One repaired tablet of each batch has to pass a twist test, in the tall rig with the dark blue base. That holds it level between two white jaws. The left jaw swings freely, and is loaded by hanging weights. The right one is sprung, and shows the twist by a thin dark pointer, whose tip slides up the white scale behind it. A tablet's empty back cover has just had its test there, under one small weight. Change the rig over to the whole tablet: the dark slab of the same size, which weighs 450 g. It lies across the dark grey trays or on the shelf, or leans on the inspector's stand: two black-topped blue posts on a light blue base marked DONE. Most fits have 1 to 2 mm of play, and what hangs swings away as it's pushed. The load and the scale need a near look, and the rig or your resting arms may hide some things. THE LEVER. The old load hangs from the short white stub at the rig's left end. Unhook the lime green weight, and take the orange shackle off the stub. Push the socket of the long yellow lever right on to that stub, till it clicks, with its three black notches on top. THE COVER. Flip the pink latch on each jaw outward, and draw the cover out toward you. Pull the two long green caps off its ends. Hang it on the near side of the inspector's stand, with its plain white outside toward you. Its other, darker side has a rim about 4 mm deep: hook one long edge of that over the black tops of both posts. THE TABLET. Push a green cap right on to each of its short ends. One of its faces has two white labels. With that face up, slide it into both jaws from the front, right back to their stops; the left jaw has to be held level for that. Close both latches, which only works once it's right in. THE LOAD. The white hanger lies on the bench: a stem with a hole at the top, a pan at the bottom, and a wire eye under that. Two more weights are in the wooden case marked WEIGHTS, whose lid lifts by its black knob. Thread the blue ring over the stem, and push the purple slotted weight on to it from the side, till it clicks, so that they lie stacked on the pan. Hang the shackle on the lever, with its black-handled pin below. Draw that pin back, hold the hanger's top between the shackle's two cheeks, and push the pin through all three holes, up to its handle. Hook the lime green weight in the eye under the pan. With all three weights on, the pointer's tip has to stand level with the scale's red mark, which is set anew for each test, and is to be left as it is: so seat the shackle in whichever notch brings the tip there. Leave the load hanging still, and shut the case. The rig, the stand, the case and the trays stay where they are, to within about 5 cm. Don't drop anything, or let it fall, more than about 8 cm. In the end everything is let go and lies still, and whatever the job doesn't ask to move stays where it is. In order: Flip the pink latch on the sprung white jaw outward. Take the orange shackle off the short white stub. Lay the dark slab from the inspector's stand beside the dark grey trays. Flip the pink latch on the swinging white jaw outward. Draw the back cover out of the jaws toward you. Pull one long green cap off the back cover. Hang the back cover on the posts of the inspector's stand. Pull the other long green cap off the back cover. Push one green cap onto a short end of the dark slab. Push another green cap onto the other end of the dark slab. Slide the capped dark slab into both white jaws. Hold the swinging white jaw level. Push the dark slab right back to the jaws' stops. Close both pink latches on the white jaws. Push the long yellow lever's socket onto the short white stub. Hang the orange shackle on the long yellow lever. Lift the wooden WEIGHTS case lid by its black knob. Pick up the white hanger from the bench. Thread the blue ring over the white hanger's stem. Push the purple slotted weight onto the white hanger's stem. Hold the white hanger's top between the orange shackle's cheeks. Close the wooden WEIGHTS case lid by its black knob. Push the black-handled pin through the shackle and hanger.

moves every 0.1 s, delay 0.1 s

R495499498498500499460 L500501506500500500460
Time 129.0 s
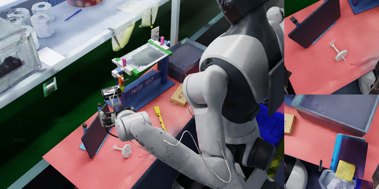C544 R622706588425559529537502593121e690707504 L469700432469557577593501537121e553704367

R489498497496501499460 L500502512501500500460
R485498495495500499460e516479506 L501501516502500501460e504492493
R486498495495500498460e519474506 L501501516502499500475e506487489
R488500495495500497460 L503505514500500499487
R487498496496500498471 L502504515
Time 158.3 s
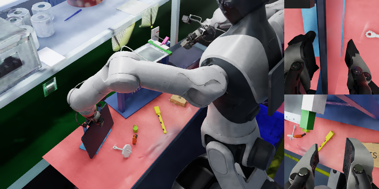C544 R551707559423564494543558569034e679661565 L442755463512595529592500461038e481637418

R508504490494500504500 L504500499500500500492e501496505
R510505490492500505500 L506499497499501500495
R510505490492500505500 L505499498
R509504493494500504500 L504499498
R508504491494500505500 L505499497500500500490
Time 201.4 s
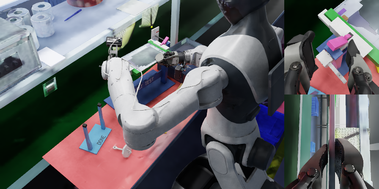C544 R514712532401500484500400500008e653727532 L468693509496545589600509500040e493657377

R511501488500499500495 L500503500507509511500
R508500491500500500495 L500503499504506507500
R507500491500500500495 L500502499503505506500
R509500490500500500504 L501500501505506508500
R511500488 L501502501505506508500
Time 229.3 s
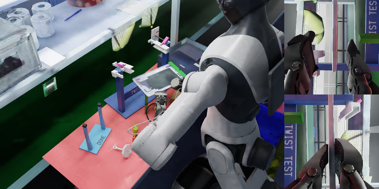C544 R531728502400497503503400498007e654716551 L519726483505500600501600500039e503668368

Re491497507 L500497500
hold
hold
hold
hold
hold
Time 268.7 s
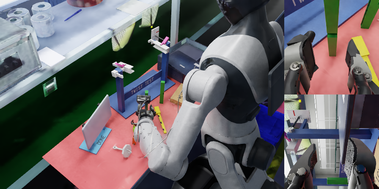C544 R587749556436500577500600500039e690704524 L502762500503526597600501496039e517701375

R497504503500500500491 L500502504
R495508506500500500491 L501503509
R493509508500500500495 L501504511500501500500
R492509508 L501504511
R492509508 L500504511
R493508506 L501503510
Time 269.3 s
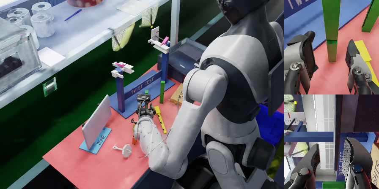C544 R584753559436500577500600500031e688707524 L503763504504525597600501496039e518705378

R492504508 L501503510
R490501509 L501504510
R489499511 L501504511
R489499512 L500504511
R491499511 L500503510
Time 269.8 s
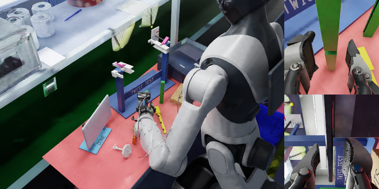C544 R581755563436501577500600499031e685710525 L503765509504525597600501496039e518708382

R491499511e496505497 L500502505500501500467
R490499511e496505497 L501501502500501500467
R490499512 L500500500499500500480
R490499512 L500500500499500500490
R492499510 L500500499500500500490
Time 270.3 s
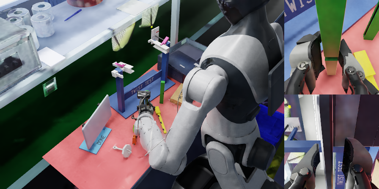C544 R576755569436501577500600499031e683712525 L503766511505526597600500495018e518709384

R492499509 L499500499500500501490
R491499510
R494498507501500500469 L499495498500501501490
R498498503501500500469 L499489497501502502490
R499500501500500500482 L498485496502502503490
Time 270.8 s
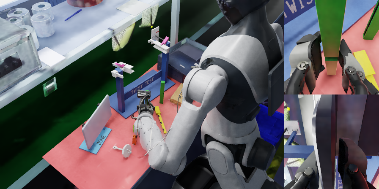C544 R572755573436500577500600500013e680714527 L503764511505525597600502494018e518709383

R499500501500500500493 L499485496502501504490
R499500501500500500493 L499485496502501504490e501495492
R500500500500500500493 L500487497501501503490
L497489494502502505490
L497490490504504508490
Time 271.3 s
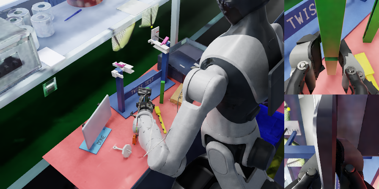C544 R572755573436500577500600500009e680714527 L503757509506523597599508492018e516705380

L496491488504504509490
L496494490503503507490
R500489500 L495489487504505510490
R500477500 L493485482506507514490
R502475499502499501492 L494489485505505512490
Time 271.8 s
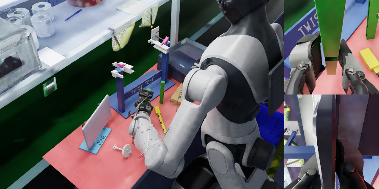C544 R572753572436501577501600499009e681713527 L501752503512516598595526485018e514700377

R504478499503499503492e509492498 L497495491503503508490
R505483498503499503492e508493496 L499495493502502506490
R505482497503499503492 L497494493502502505490
R505482497503499503492 L499494493503503505490
R504483498503499503492 L498495495502502505490
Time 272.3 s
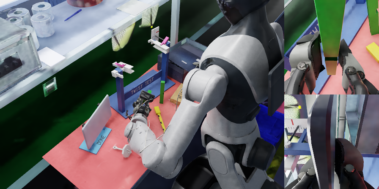C544 R575745571435497576498600503009e685709527 L500748499516511598590539481018e512696374

R505484497504498503492 L498496495502502505490
R507483496505498503493 L500495495502502505490
R508484496505499503492 L500496495502502505490
R507484496504499503492 L500495496502502505490
R507484496504498503493 L499495496502502504490
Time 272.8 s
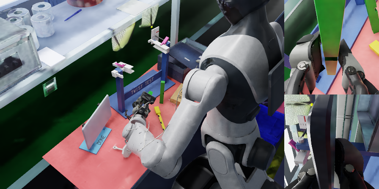C544 R578739569434490574495599509009e688705528 L499746496518509598586548479018e511694374

R507483495504498504492 L500495495502502504490
R507484495504498504492e507493497 L500496495502502505490
R507485495504498504492e506493496 L501496496503503505490
R508485496504499503492 L501495496503502505490
R508484495504499503492 L500495497502502505490
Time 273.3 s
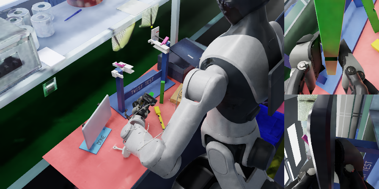C544 R582733567433482572490598515009e691702527 L500743494522506597581555478018e510692373

R507483495505498504492 L501495496502503504490
R507484495505498504492 L501495497502502505490
R507485496504498503492 L500495497502502505490
R507485495504498503492 L501495497503502504490e503500498
R505484493504498503492 L501495496503502505490e503501498
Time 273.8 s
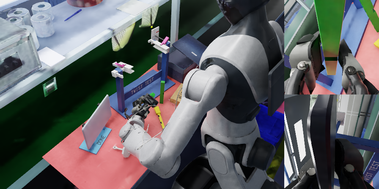C544 R586726564432474568485596522009e693698528 L500741493525505597575562477018e509691372

R503485492504497503492 L501495496502502505490
R502484492504496503492 L502495497502502505490
R503484492504496503493 L502494497503502505490
R503484492504496503493 L503495497503503504490
R503484492504496503492 L502495497502503505490
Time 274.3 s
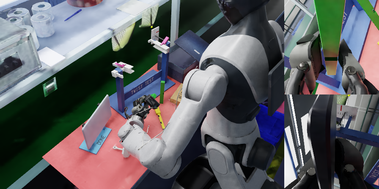C544 R588720561429467563480594527009e695694529 L501739491529502596569569478018e510690372

R502485493504497502492 L500496497502502505490
R497488491503496501492 L501495497503502504490
R493490489502494501493 L502495496503502505490
R491490488503493500492 L501495496502502505490
R491490488503493500492 L502495496502503505490
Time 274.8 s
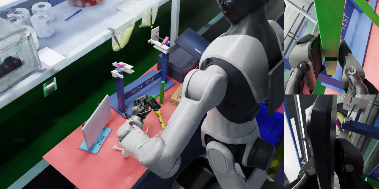C544 R587715556426463556477593530009e696691531 L502736489532501595562576479018e509689371

R491490487502493500492 L503494496503503506490
R491490487502494501492 L502494496503502506490
R494492491501496501492 L501496498502502503490
R492494493501496500492 L502497498501502503490
R489495491501494499492 L501496498502502504490
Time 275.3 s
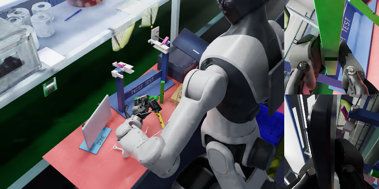C544 R583713552420463548476592531009e695690534 L503734487536500593555581479018e508687371

R488494489501494499492 L502495497503502505490
R488494490501494499492 L502495496502502505490
R487494490501494500492 L502495496502503505490
R487494490501494500492 L502494497503503505490
R489494491500495500492 L501496498502502504490
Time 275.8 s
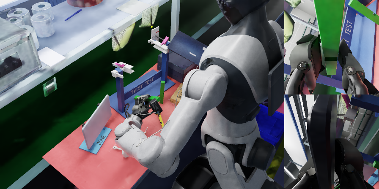C544 R577712547415465539476592530009e694689537 L504732486540499592547586481018e508685371

R489494491501495499492 L500495497502502504490
R488494490501494499492 L501493497503502505490
R488493490501494500492 L501493497502502505490
R488493490501494500492 L502494497502503505490
R488494490500494499492 L502494497503503505490
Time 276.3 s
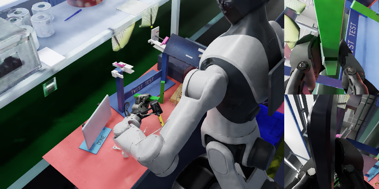C544 R571711543411468531476593529009e693690539 L504729485543498590540590483018e507683370

R488494490501495499492 L501494498503502505490
R489493490501495500492 L500494498502502504490
R489493491500495500492 L501493498502503504490
R488493491500495500492 L502492498502503505490
R488493490501494500492 L501491499503502505490
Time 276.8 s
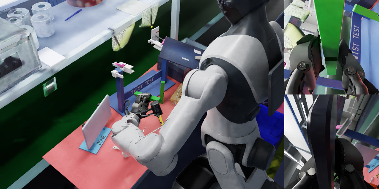C544 R565711538407471522477594527009e691691541 L505726483547498588532594485018e506682370

R488493490501494500492 L501491499503502505490
R488493490501495500492 L501492498502503505490
R488492490500495500492 L501491498502503505490
R489492491500495500492 L501492499502502505490
R489492491500495500492 L501491499503503505490
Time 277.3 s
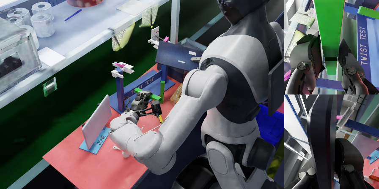C544 R559710534404474513478594526009e689693542 L505722483550498586523597488018e505679370

R488493490500494500492e497507498 L500490499503503505490
R488492490500494500492 L499488500503502505490
R488491492501494500492 L500487500503503506490
R488491491501494500492 L501488499503503506490
R488492490500494500492 L500488499503503505490
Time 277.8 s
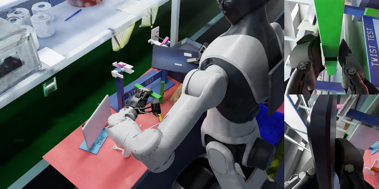C544 R553710529402478503479595524009e687696543 L505717482554498584514599493018e503676370

R489493491500494500492 L500487499503503506490
R490492491500493500492 L500486500503503507490
R491493492499493499492 L500486500503503506490e499495499
R492494493500494499492 L500487499503503506490e500497499
R493494493500494500492 L500488499503503505490
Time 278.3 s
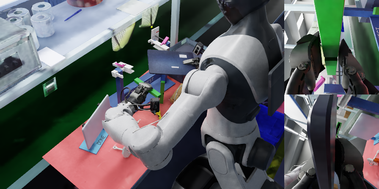C544 R548710525402482491481596521009e684698545 L505710482558500581504600498018e502672370

R494494494500495500492 L500491499502503504490
R494496494499493499492 L500496500
R494496493498491498492 L500498501
R495496494499491498492
R496497496500493498492
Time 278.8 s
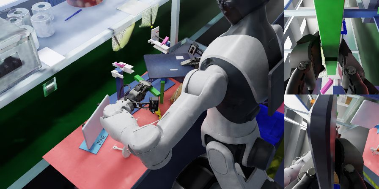C544 R545710522403486480482597517009e682699547 L504708482561501579499600500018e502671370

R497499496499491497492
R498499495498488496492e494501506
R498499497498489497492e494502505
R497497500498491498492
R498497498498491498492
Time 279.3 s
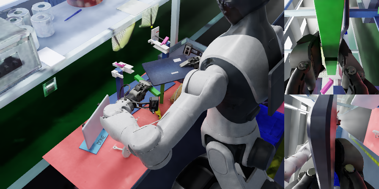C544 R543711519408493462488599510009e679699551 L504708482561501579499600500018e502671370

R498497497498491498492
R498498498499493498492
R498498498499493499492
R498498497498492498492
R498498497497492497492
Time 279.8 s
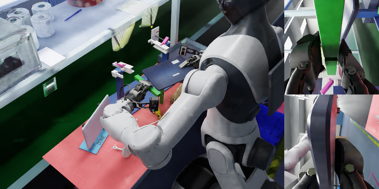C544 R543713518414497448493600506009e675700553 L505708482561501579499600500018e502671370

R498497497498492498492
R498498497498492498492
R497498497498492498492
R497498497498491498492
R497497497497492498492
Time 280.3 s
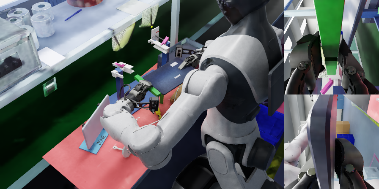C544 R543714516423501436499600501009e670703555 L505708482561501579499600500018e502672370

R497496499498496500492
R498496499
R500496499
R500496498
R500496498
R500497499
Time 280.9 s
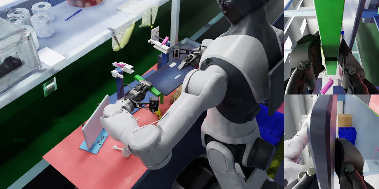C544 R542714516427500432501600500009e667705556 L505708482561501579499600500018e502672370

R500498499
hold
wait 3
L501506500501502499490
L501512500501505499490
L499514501501506499490
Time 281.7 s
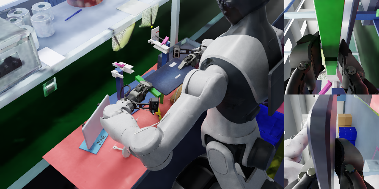C544 R542713515427500432500600499009e667705556 L505709482563500577500600500018e502675371

L498512502502506499490
L499508502502503499490
L500507503501503499490
L503509503500504499490
L501506504
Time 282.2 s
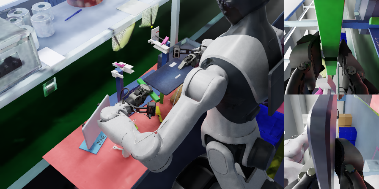C544 R542713515427500432500600499009e667705556 L506714482570498572502600502018e503686375

L502502504e495497503
L503500505e495494502
L505499505
L506499505
L503500503
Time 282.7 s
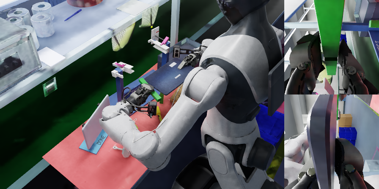C544 R542713516427500432500600499009e667705556 L508716484571497570502600502018e502688377

L503500499
L504500496
L503500496
L502500496e496491498
L503500496e496489498
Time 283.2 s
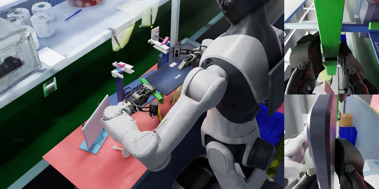C544 R542713515427499431500600499009e667705556 L510716484571497571502600502018e502686376

R499500502 L504501496
R499500502 L503501497
R499500502 L504501499500498500490
R499500502 L505500500500496500490
L505500500500497499490
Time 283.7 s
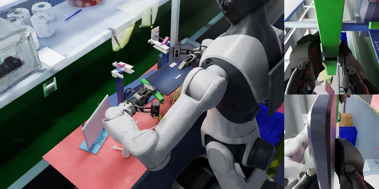C544 R542713515427499431500600499009e667705556 L510716483569497572502600502018e501683375

L504500500500497499490
L505500501500495500490
L505500500499496500490e499486495
L505500499499497500490
L505501500500496500490
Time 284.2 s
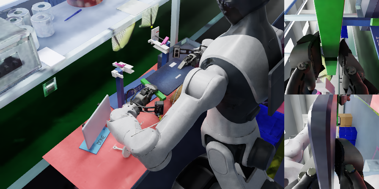C544 R542713515427499432500600499009e667705556 L512716485562497578502600502018e502678372

L505501500500496499490
L505501500499496499490
L505500501499495500490
L504500500499496500490
L503500499
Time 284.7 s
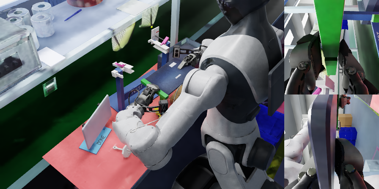C544 R542713516427500432500600499009e667705556 L513716485555497584503600502018e501673371

L502500499
L502500499
L502500499
hold
hold
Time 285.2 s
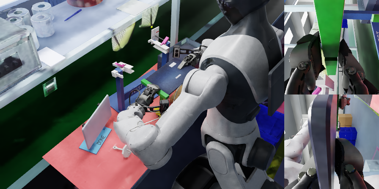C544 R542713516427500432500600499009e667705556 L513716485554497584503600502018e501672371

hold
L502500501500501500509
L503500502500502500500
L504500503501503500500
L502500504
L501500504500501500500
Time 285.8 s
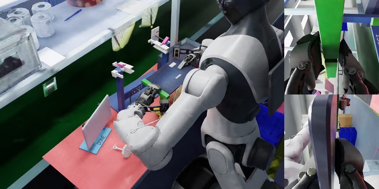C544 R542713516427500432500600499009e667705556 L515716486557497582503600502019e502674371

L501499503
L502499504501501500500
L503499504501502500500
L502499504
L500500504500501500500
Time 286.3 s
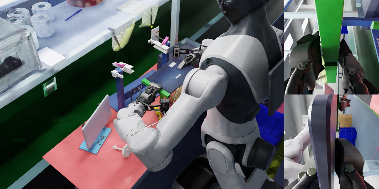C544 R542713516427500432500600499009e667705556 L516716487559497581503600502019e502677372

L501500504
R501500498 L502499504501501500500
R501499498 L502499505501502500500
R501499498 L502499505
R501500498 L500499504501501500500
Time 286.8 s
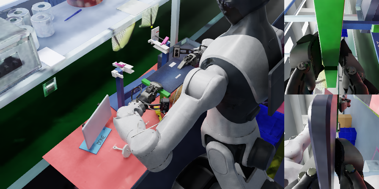C544 R542713516427500432500600500009e667704556 L518716488562497579502600502019e502680373

R501500498 L501499504
R501500498 L501499505500501500500
L501499505
L501499505501501500500
L500500504
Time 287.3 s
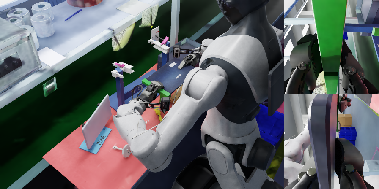C544 R542713516427500432500600500009e667704556 L519715490564497577502600502017e502682374

L499500504500501500500
L500500504
L500500505500501500500
L500500505
L499500504501501500500
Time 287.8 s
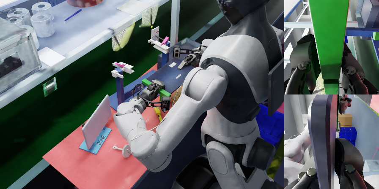C544 R542713515427500432500600499009e667704556 L521715491566497575503600502017e502685375

L499500504
L499500505500501500500
L499500505
L499500505500501500500
L499501504
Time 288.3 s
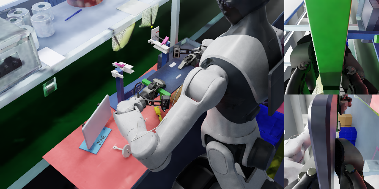C544 R542713515427500432500600499009e667704556 L522715493569496572503600503017e502688377

L499500504501500501500
L500500504500501500500
L500500505
L499500505501501500500
L499501504
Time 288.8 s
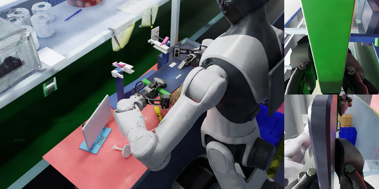C544 R542713516427500432500600499009e667704556 L523715494571496570503600503017e502690379

L499501505
L500500505500501500500
L500500505
L500500505500501500500
L499500504
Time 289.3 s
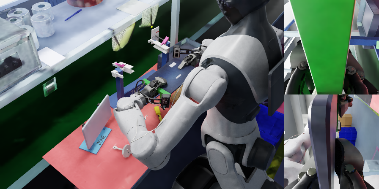C544 R542713516427500432500600499009e667704556 L524715495573496569502600504017e502692380

L498500503
L498499503
L498499502
L499499502
L499500502
L499500502
L499499502
L499499502
L498500501500500500490
L497500501
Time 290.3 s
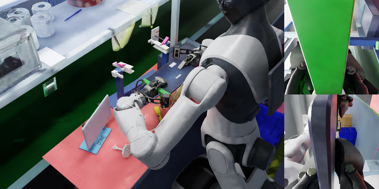C544 R542713516427500432500600499009e667704556 L524715496573496568502600503015e502693381

L497499501500499500488
L497500501500499500492
L497500502500499500492
L497500502500499500492
L497500502
L497500502
L497500501
R500499500500500500529 L498500501
R500499500500500500528 L498500501
